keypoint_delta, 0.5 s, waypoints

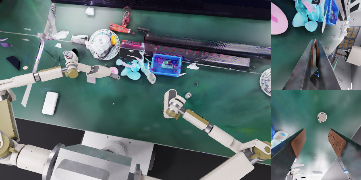R 173 1288 152, -12 99 1, -8 0 -100, 50. L -124 1292 342, 77 64 -6, 64 -77 -7, 3. Camera 1420, 0 98 19, 100 0 0

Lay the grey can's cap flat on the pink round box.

R510504484527504486528501495 L457555561497503502502497501
